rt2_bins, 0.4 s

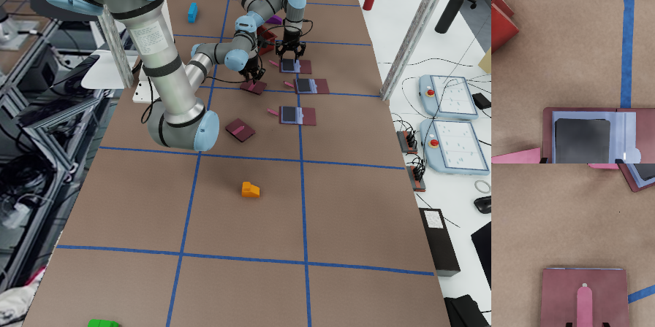R 381 -13 59, 8 20 -98, 92 -38 0, 31. L 553 176 33, 0 0 -100, 100 -1 0, 65. Camera 407 -1153 1001, -2 59 -81, 100 6 1

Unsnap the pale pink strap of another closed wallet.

0 128 128 128 128 128 128 164 128 128 159 128 128 128 253
